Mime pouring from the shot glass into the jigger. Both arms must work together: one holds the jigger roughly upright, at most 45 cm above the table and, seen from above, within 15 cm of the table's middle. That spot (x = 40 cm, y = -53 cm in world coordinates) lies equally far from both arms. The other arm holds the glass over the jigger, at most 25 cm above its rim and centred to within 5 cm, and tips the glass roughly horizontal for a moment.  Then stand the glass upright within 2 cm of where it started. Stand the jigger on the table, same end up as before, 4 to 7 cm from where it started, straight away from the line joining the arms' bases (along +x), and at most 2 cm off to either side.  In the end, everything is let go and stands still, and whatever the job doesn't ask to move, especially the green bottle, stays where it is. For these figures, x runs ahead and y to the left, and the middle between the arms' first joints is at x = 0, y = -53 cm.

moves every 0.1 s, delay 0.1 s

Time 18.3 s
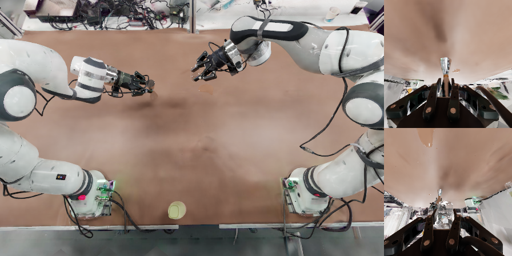C570 R496696383420557479525500403044e611605310 L448727384581559501499499600029e378601306

R451499499500506499490 L576498497499498498490
R458501501505502500490 L565499503499497498490
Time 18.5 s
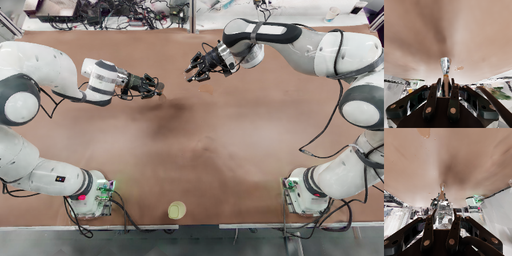C570 R489695381420557481524500403044e609606310 L460727380581559500501499600029e382601305

R463502502509498501490 L557500508498497498490
R472501503521489503490 L544501512498496497490
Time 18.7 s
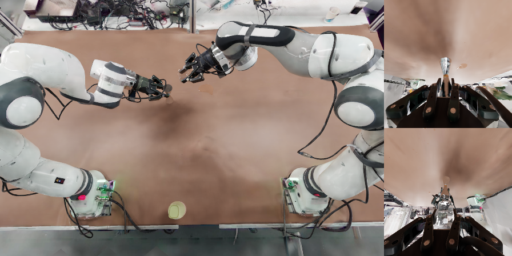C570 R483695380420557482523502403044e606607311 L469727378580559499502499600029e384601305

R479501504532480505490 L535501514498495497490
R487502505545472508490 L524501516498495497490
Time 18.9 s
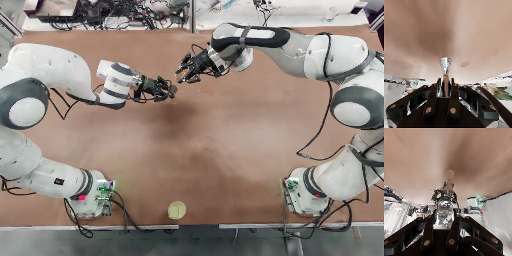C570 R479695380419556482529512405044e605609312 L474727377580559498503499600029e386602306

R492502505553466509490 L516500516498495497490
R496502504560461510490 L512499516498495497490
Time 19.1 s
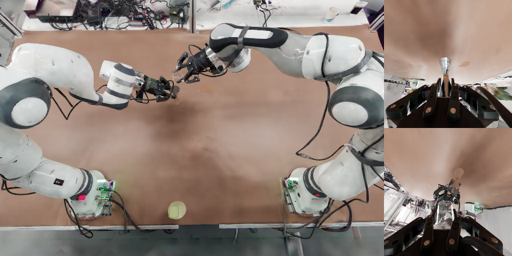C570 R477695380419556482542534416044e604609313 L476727377581559498503499600029e387603307

R498501504560460510490 L511498516499495498490
R499500505546471507490 L511497516499495498490
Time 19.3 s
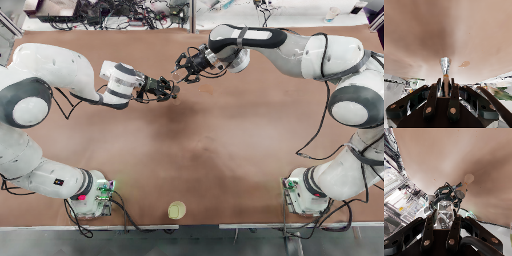C570 R476696380419556482554559440044e604610313 L477728377581559498503499600029e387603307

R499501505548470507490 L511497516499495497490
R499502504551468507490 L511497515498495497490
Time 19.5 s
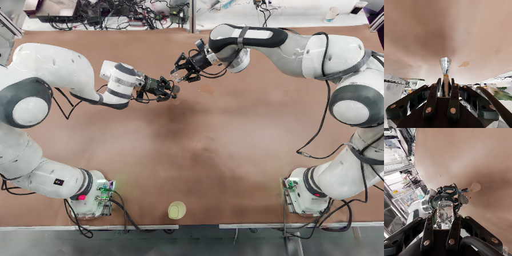C570 R476695380419555482558574466044e605610314 L476728377580559499503499600029e387603307

R499502502542473505490 L511497514498495497490
R500503502542472505490 L511497514498495497490
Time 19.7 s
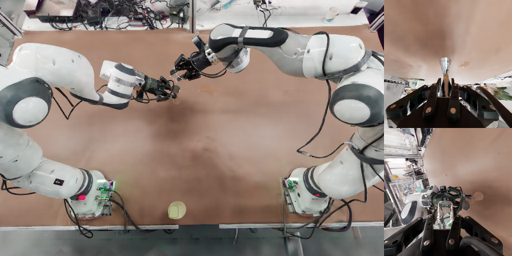C570 R476695380418555483557581487044e605610314 L476728377580559499502499600029e387603307

R501503502546470506490 L511497514498495497490
R501504502544471506490 L511497514498495497490
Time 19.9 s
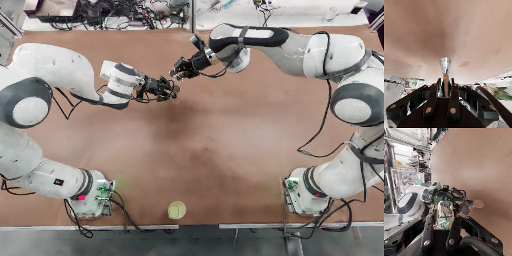C570 R476695380418555483552583519044e605610315 L476728377581559499502499600029e387603307

R501504503540475505490 L511497514499495497490
R501505502526484502490 L510499512499497498490
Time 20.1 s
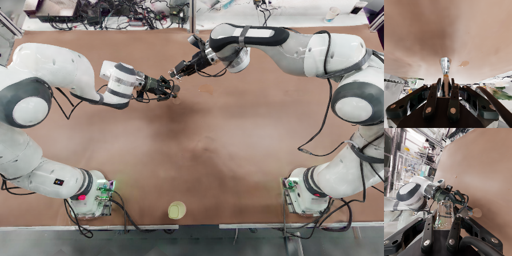C570 R476695380418555483545580539044e606610315 L477727378581559499501499600029e387603307

R501505502516491499490 L507501509
R501504501509496497490 L504502507
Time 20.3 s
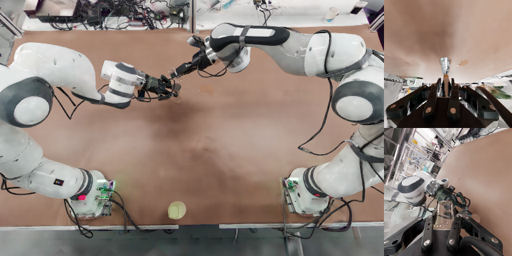C570 R476695381418554483537574556044e606610316 L478726379582558500500500600029e388603308

R500504501506498497490 L503501506
R500503501505499497490 L502501506
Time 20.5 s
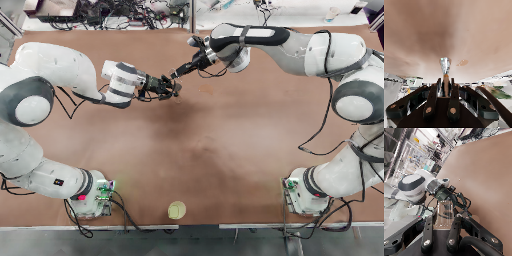C570 R476695380418555482536572559044e606610316 L479727379582558500500500600029e388604309

R500503502504500497490 L502500506
R500503502504500497490 L502500506
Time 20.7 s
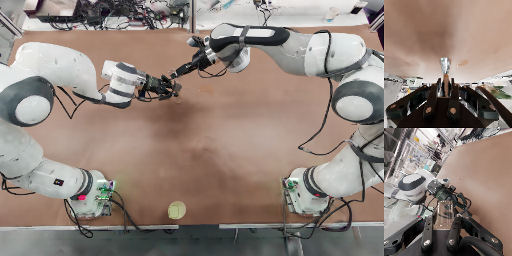C570 R476695380418555483536572560044e606610316 L479727380582557500500500600029e388604309

R501503502504500497490 L502500505
R501503501504500497490 L502500505
R500503501504500497490 L502500505
R500503501504500497490 L502500505
R501503501504499497490 L502500505
R501503501504499497490 L502501505
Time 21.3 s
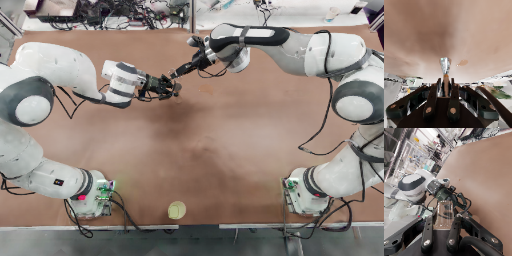C570 R476695380418555483536572560044e606610316 L479727380582557500500500600029e388604309

R501503501504499497490 L502501504
R501503501504500497490 L501501502
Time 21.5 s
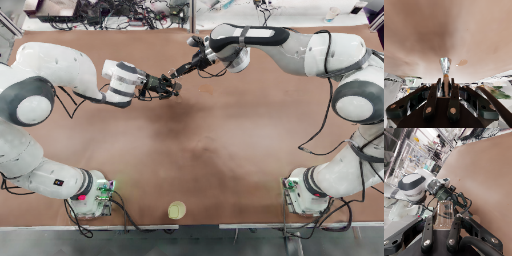C570 R476695380418555483536572560044e606610316 L479727380582557501499500600029e388604309

R501503501504500497490
R500503501503500498490
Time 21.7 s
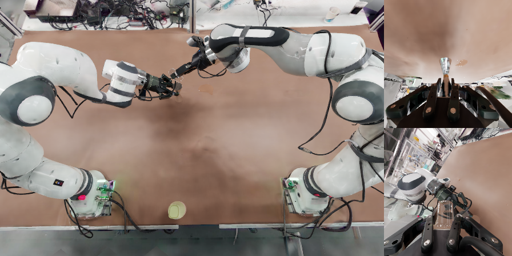C570 R476695381419556483536571561044e606610316 L479727381582557501499500600029e388604309

R501503500
R501503500
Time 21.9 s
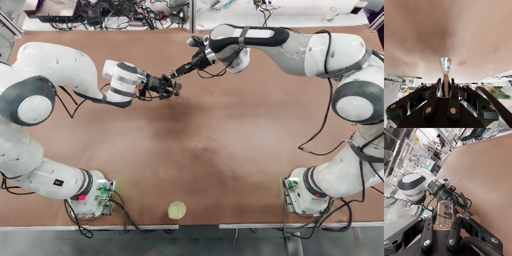C570 R476695381419556483536571561044e606610316 L479727381582557501499500600029e388604309

R501503500495505497490
R501503500487510495490
R501503500472521492490
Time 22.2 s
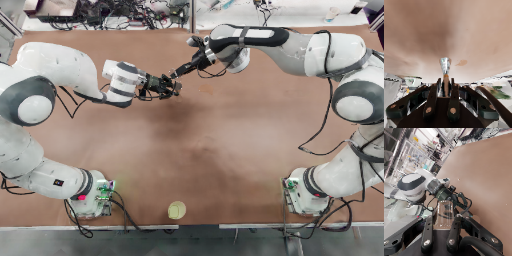C570 R476695381419556483537572559044e606610316 L479727381582557501499500600029e388604309

R501503501460529490490
R501503501450536488490
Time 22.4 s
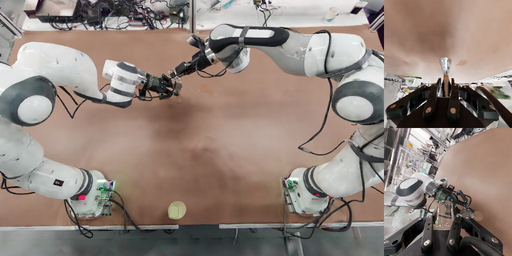C570 R476695381419556483545579542044e606610316 L479727381582557501499500600029e388604309

R501503500446539487490
R499501499459530490490
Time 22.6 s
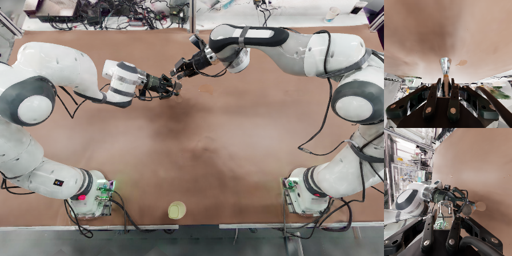C570 R476696381419556484555583511044e606610316 L479727381582557501499500600029e388604309

R499499498456531489490
R499497498453534489490
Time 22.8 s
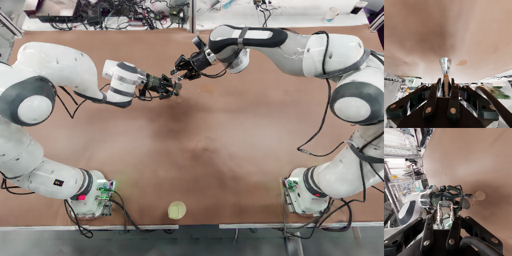C570 R476696381419556484558579483044e605611315 L479727381582557501499500600029e388604309

R499496499461528491490
R504496499458530491490 L492500502
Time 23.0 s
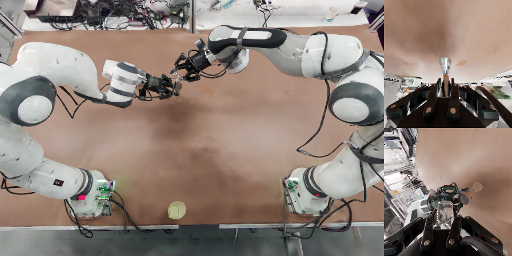C570 R476697381419556484557569456044e605611315 L479727381582557501499500600029e388604309

R509496499453533490490 L484500505
R520495501451534489490 L467499509500499500490
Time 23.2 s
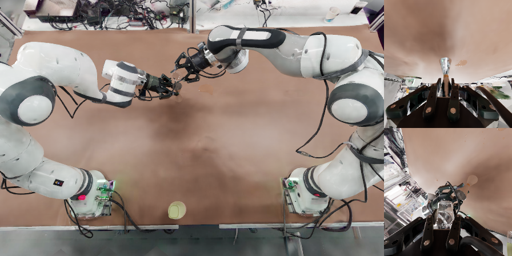C570 R476697382419557484552555434044e604611315 L479727381582558501498500600029e388604309

R529494501453533490490 L453498511
R541493502462526491490 L434496513500500499490
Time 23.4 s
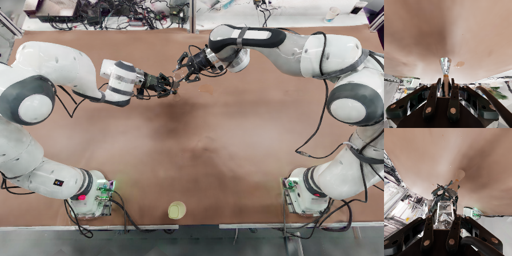C570 R478698383419557483541532415044e604611315 L475728384581558504496500600029e388604310

R550493500469520493490 L420494512
R556494499481512495490 L410491511501502499490
